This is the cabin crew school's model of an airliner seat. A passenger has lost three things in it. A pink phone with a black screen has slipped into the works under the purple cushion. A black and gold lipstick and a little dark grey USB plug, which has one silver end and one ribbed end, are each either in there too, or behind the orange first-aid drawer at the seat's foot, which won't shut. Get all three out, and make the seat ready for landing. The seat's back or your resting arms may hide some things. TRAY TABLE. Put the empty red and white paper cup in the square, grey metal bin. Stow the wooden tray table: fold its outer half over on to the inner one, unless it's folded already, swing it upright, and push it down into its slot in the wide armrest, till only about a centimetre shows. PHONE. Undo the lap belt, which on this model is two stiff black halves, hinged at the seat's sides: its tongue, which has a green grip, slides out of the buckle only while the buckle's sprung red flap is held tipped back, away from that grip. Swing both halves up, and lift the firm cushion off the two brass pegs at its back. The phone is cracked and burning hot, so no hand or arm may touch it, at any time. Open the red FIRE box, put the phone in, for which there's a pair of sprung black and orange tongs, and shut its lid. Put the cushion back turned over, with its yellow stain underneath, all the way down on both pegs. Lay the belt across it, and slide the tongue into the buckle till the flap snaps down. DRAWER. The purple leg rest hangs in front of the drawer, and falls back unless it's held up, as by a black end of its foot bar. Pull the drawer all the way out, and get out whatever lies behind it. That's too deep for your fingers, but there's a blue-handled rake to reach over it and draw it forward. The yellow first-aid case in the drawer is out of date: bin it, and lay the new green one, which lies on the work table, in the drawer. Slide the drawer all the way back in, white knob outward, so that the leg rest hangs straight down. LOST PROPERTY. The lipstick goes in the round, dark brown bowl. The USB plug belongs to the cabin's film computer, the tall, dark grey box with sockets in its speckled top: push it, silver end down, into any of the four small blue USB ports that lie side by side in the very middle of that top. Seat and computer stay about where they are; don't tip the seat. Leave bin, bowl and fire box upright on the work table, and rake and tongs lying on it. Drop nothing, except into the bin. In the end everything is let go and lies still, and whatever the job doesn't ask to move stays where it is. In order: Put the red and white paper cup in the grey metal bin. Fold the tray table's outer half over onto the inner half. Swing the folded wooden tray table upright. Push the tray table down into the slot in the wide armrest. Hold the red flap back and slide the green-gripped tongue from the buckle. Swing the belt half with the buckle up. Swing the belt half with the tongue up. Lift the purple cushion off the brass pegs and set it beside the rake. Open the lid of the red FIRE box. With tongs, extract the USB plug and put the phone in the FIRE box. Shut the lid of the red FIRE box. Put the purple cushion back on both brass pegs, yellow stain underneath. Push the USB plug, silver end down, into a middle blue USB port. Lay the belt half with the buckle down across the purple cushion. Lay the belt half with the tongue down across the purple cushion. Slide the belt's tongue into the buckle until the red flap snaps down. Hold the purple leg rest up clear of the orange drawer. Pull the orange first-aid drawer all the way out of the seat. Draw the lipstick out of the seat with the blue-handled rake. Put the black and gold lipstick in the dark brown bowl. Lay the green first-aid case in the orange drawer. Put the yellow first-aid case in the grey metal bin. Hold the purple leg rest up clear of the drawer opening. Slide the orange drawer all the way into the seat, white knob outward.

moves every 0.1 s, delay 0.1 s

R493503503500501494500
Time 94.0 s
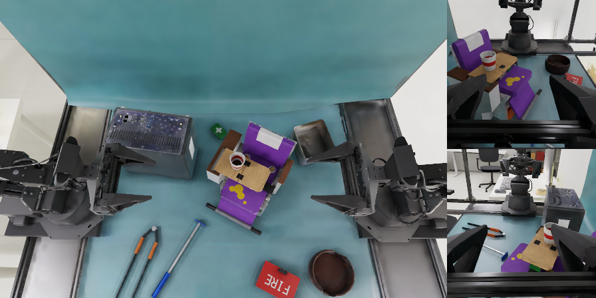C565 R542642298400499500500495600073 L458646299600506499499500400073

R486506506500502488500
R472508514499505477500
R460511522498507467500
R455515528497508461494
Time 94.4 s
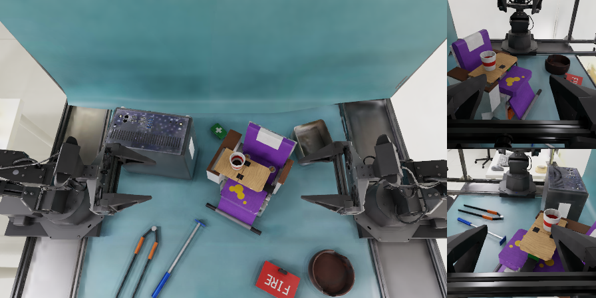C565 R535647301404526504503494600073 L458646299600506499499500400073

R455516528494508459494
R458515527493509461494
R460513527494508463500
R466508524495507470500
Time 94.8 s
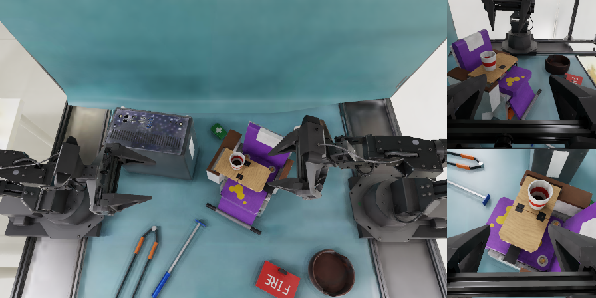C565 R520656310430571508510498599065 L458646299600506499499500400073

R471505522496506476500
R479499515498505486500
R485495511499504492500
R491491507499502497500
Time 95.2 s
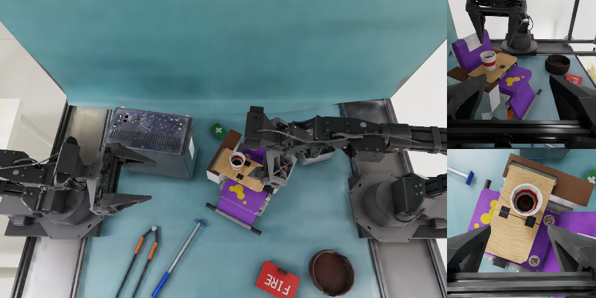C565 R512661315451587508515499599065 L458646299600506499499500400073

R495489505
R497487504500501503500
R498488504500501504500
R498487504500501504500
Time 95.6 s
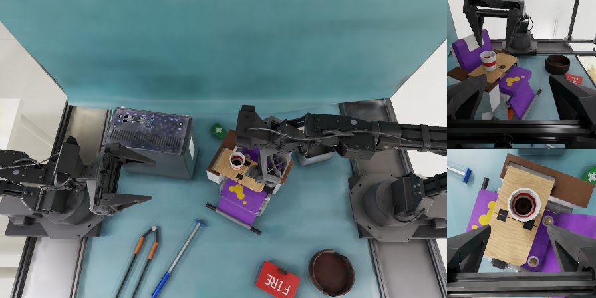C565 R512661315453588508515499599065 L458646299600506499499500400073

R498487504501501504500
R499488504501501503500
R499488503500501503500
R498488502500501503500
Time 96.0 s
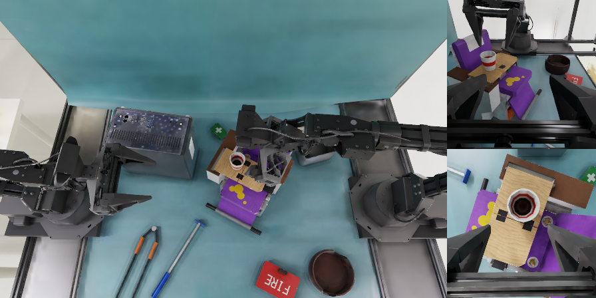C565 R512661316453588508515499599065 L458646299600506499499500400073

R498488503500501503500
R498487503500501504500
R498487503500501504500
R498487503500501504500
R498488503500501503500
R499488503500501503500
R498487503500501504500
R498487503500501504500
R498488503500501503500
R499488503500501503500
R498487503501501504500
R498488503501501504500
R498488503500501503500
R499488502500501503500
R499487502500501503500
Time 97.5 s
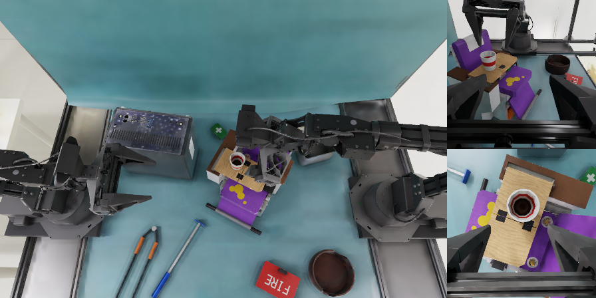C565 R512661316453588508515499599065 L458646299600506499499500400073

R498488503500501503500
R498491502
R499494501500501502500
R499494501
R500493501
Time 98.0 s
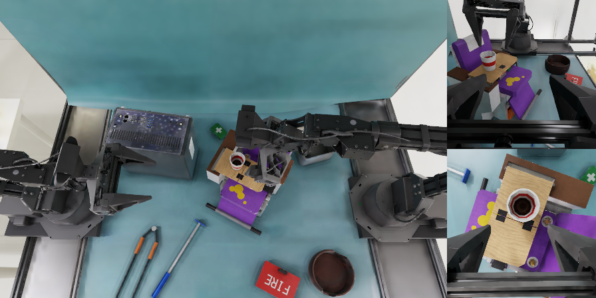C565 R512662316454588508515499599065 L458646299600506499499500400073

R500492501
R500492501
R500492501
R500492501
R500492502
R500492502
R500492501
R500492501
R500492501
R500492502
R500492502
R500492501
R500492501
R500492501
R500492501
R500492501
R500492501
R500493501
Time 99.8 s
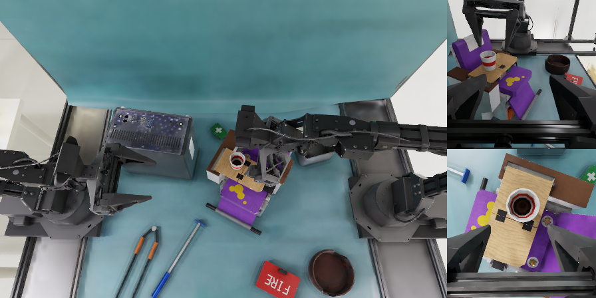C565 R512662316454588508516499599065 L458646299600506499499500400073

R500493501
R500494501
R499495501
R499495501
R499495501
R492500503
R485505506500500503500
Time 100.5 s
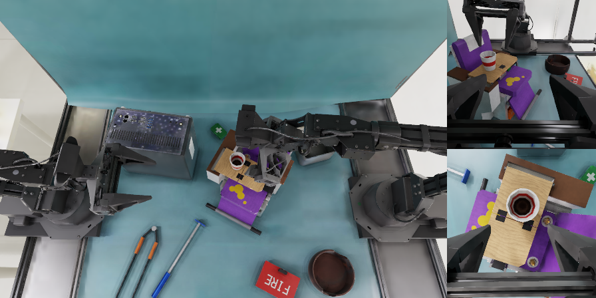C565 R511661316453588509516499599065 L458646299600506499499500400073

R481513507
R480520507
R485517505
R490512504
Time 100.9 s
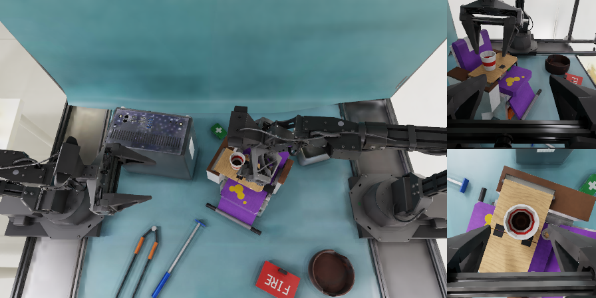C565 R506666317451587508516500599065 L458646299600506499499500400073

R494506503
R496503503
R497502503
R498502503
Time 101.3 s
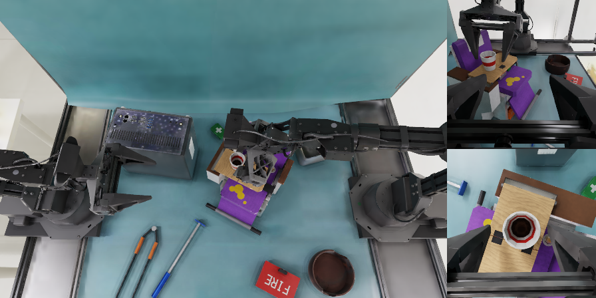C565 R505668318451587508516500599065 L458646299600506499499500400073

R499501502500500500460
R499500501500500501460
R499500501500500500475
R499500501500500500490
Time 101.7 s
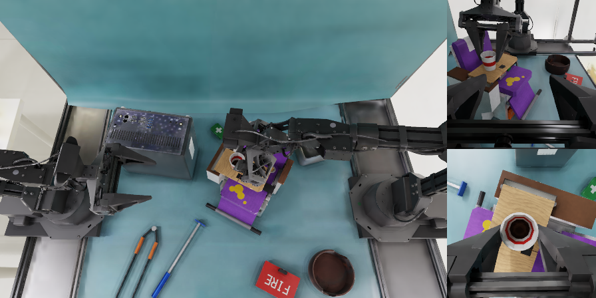C565 R504668318451587508516500599036 L458646299600506499499500400073

R499500501500500500490
R499500501500500500490
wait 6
R501493501 L508500499503500500500
R501484501 L517501498505500500500
R508469505500504501490 L535505496512497500490
R516455509500507502490 L550504493517495500490
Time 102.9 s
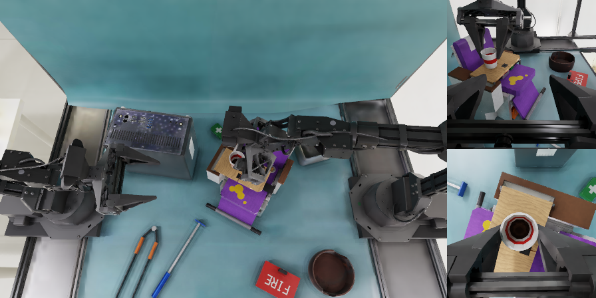C565 R505665318452587508517500599036 L463648299600507501501509400069

R536451522501516504490 L559510493523490502487
R552455532501524505490 L561516496526486504492
R564472541501531505490 L557519498531481506488
R570489546500534503490 L553521499534478508492
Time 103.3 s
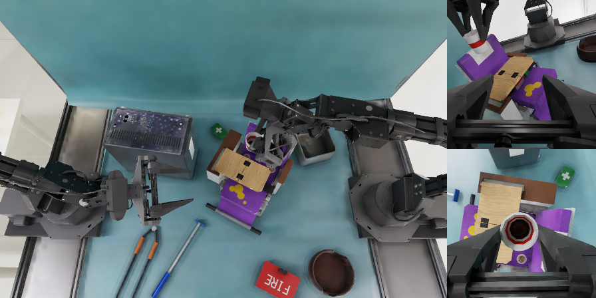C565 R519649328451584521542502591036 L484656297598511519512545411053

R569509547500536502490 L546520497535476510489
R567521547500537501490 L540517497534475510492
R561536545501536500490 L534515495532474512489
R558545543501535499490 L530513494531472513492
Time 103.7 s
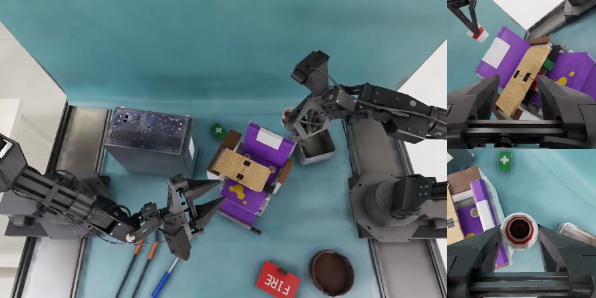C565 R542653345462583541579505562036 L499665298585509552523583448039

R552556539501531497490 L527511491528471515489
R548562535501528497490 L524511489525469517492
R543569527499523495490 L523509488519469517490
R540575521497519494490 L523507487515470517493
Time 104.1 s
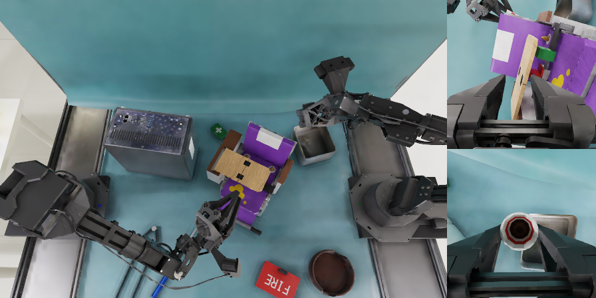C565 R559672357480583552596505528036 L508673296558502581510599490026

R532573512497512494490 L518501490508478511494
R525568506497508495490 L513496491503485505500
R516559500497503496490 L507490494500493500500
R511552498498501496490 L504487496499498497500
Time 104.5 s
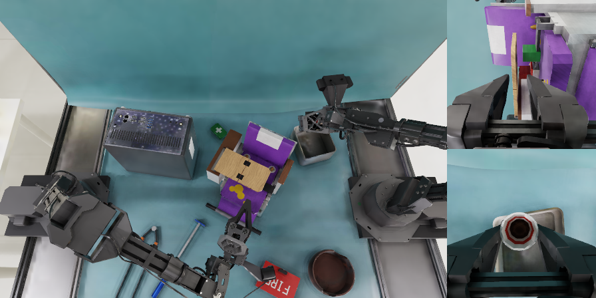C565 R567694362490585551599503514036 L513678294538501592496600501020

R508543496498499496490 L502484496499500496500
R507537495499498496490 L502484496499501496500
R506527495499498497490 L502485497499501496500
R506520495499498497490 L503485496499501496500
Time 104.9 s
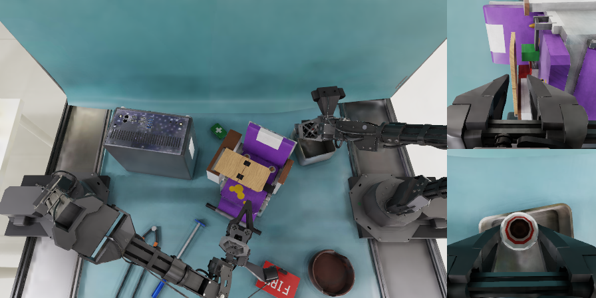C565 R567704362490585551599503514036 L513678294538501593496600501020

R506513495499499497490 L503485497499501496500
R508511494498499497490 L502484497499501495500
R507508494498499497514 L502484496499501495500
R508508494499500497514 L502484497499501496500
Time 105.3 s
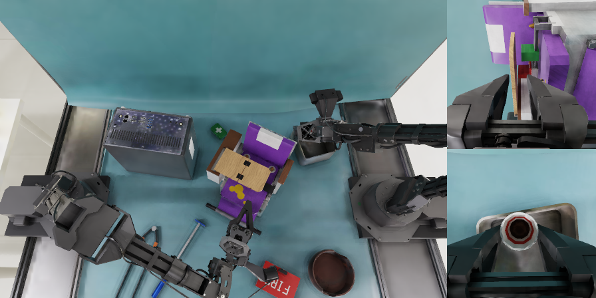C565 R566706362490585551599503515039 L513678294537501593496600501020

R508508494499500497510 L503484497498501496500
R508508495499500497500 L503485497498502495500
R508508494498499497500 L503485497498502495500
R508508494498500497500 L503484496499502495500
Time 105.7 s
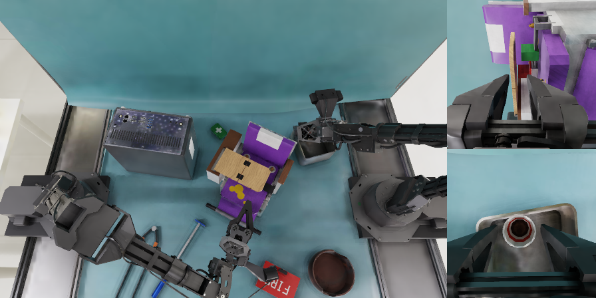C565 R567706362490585551599503515049 L513678294538501593496600501020

R507496494498500497500 L502484497499501495500
R507484494499500497500 L502484497499501495500
R506469496 L502484496499502495500
R502460498 L503484496499502495500
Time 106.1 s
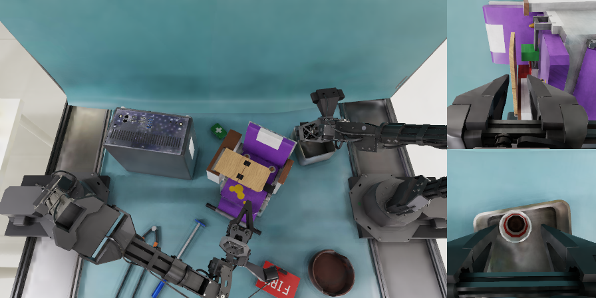C565 R568701361492586550599500515049 L513678294538501593496600501020

R501467498 L503484497498501495500
R501478498 L503485497499501496500
R501489498 L503485497498501495500
R501495499 L502485496499502496500
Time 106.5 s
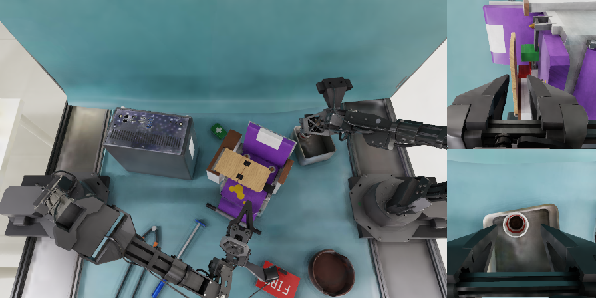C565 R568692361492586550599501514049 L513678294538501593496600501020

R501499499 L502484496499502495500
L502484496499502495500
L502484497499501496500
R502500499 L502484497499501496500
L502484496498502495500
L502485496498502496500
L502484497499501496500
L502484497499501495500
L502484497499502495500
L502484497499501495500
L502484496499502496500
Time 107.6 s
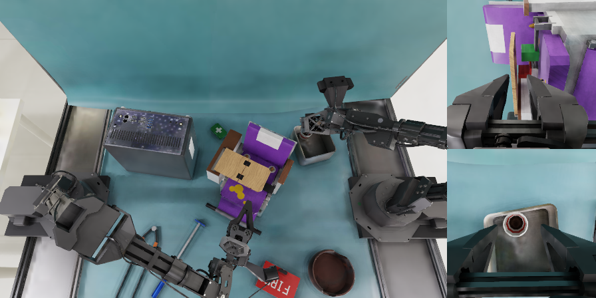C565 R568691361492586551599501514049 L513678294537501593496600501020

R501501499 L503485497498502495500
R501502498 L503485497498502495500
R501502498 L502484497499501495500
R501502498 L502484497499501495500
L502484497499501495500
L502484496498502495500
R501502498 L502485497499502496500
L502484497499501496500
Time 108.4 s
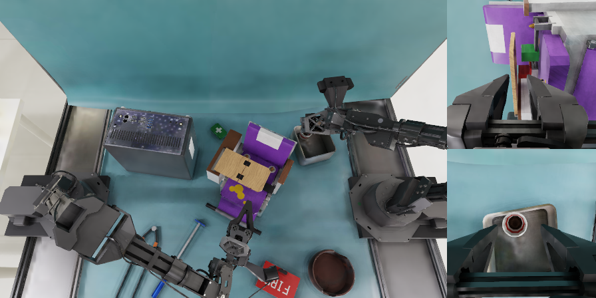C565 R569692361492586551599500514049 L513678294538501593496600501020

L502484497499501495500
L502485497499502496500
L503485496498502495500
L502484496498502495500
L501488498499501497500
L501493498499501498500
L501493499
L501491498
L501488498499501497500
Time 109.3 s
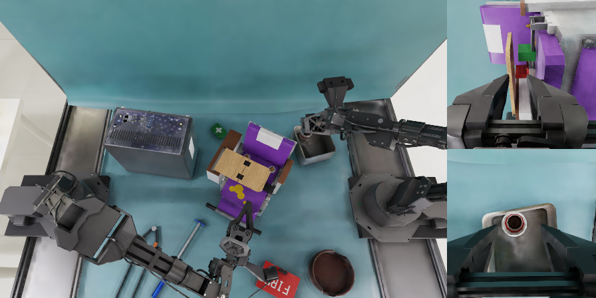C565 R569692361493586551599500514049 L513679294537501593495600501020

L502487498499501497500
L502488498499501497500
L502487498499501497500
L502486498499501496500
L502486498499501496500
L502486498499501496500
L502486498499501496500
L502486498499501496500
L502486498499501496500
L502487498499501496500
L501488498499501497500
L501489498499501497500
L501490498499501497500
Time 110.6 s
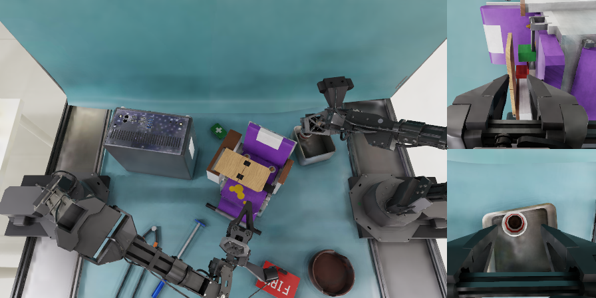C565 R569692361493586551599500514049 L513679294538501593495600501020

L501491499
L501491499
L501491499
L500491499
L501491498
L501491499
L500491499
L501491498
L501491499
L501491498
L500491498
L501491498
L501493499
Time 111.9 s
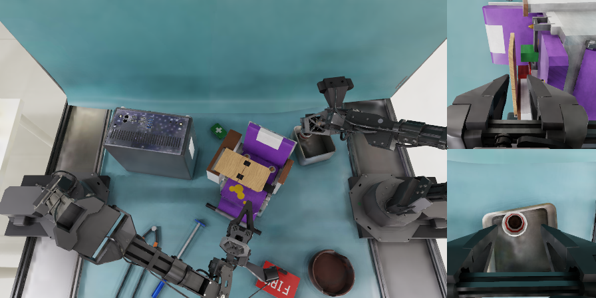C565 R569692361493586551599500514049 L513678294538501593496600501020

L500494499
L500495499
L501494499
L501495499
L501495499
L500495499
L500495499
L501496499
L500497500
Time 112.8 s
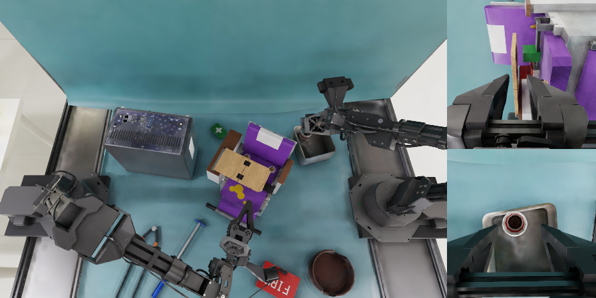C565 R569692361492586551599500514049 L513677293538501593496600501020

L500496499
L500496499
L500496499
L500496500
L500496500
L500496499
L500496499
L500497499
L500497500
L500498500
L500498500
L500498500
L500498500
hold
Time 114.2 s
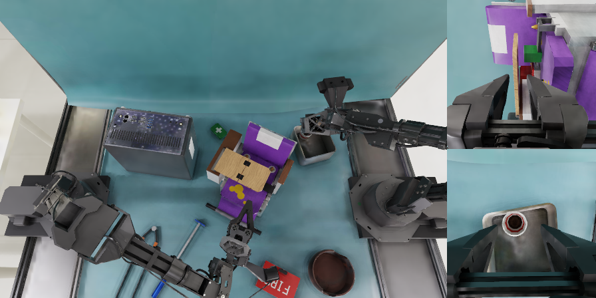C565 R569692361492586551599500514049 L513677293538501592497600500020

hold
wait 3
L502500504
L503499508
L506497514500500499500
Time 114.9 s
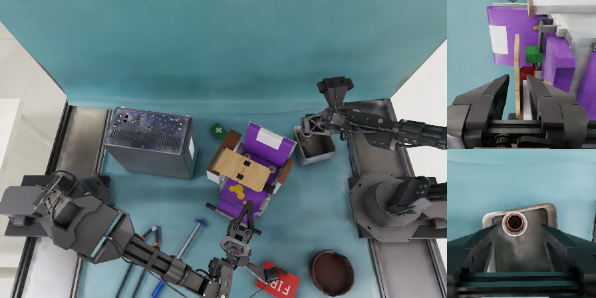C565 R569692361492586551599500514049 L514676293539501592498600500020

L508496522
L509497526
L509499526
L506500519
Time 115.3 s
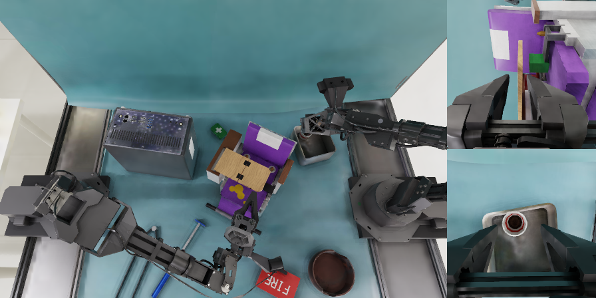C565 R569692361492586551599500514049 L517675301538500592499600500020

L504500514
L502501507
L501500504
L500500503
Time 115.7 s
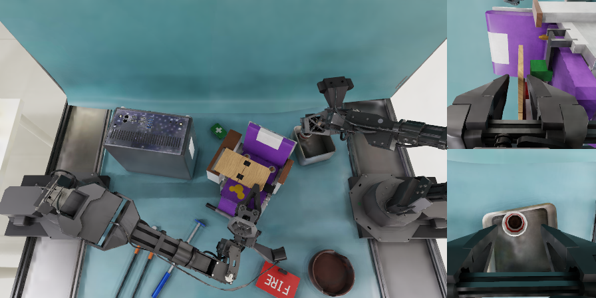C565 R569692361492586551599500514049 L518675304539500592499600500020

L500500503
L499500502500500500480
L499501503500500500480
L499500502500500500492
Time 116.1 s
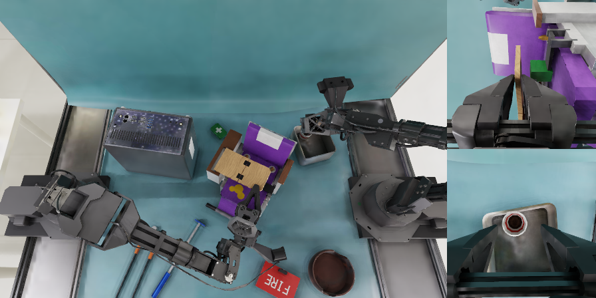C565 R569692361492586551599500514049 L518675304539501592499600500006

L500500502500500500494
L500500502500500500494
L499499502500499500494
L500497502498499495494
L499495502495499490494
L499490502490500479494
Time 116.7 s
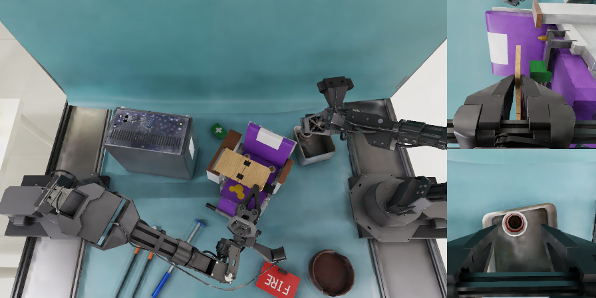C565 R569692361492586551599500514049 L518675304539501592504600497006

L498485503485500471494
L496484504483500468494
L494484505482499467494
L493486505482500466494
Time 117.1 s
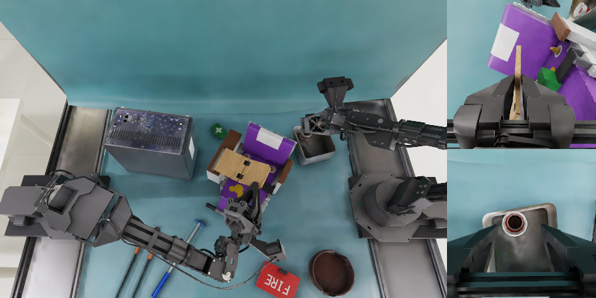C565 R569692361492586551599500514049 L517669304540504591543587477006

L491487506482500466494
L490489507482500467494
L490491507482500467494
L488493508482500467494
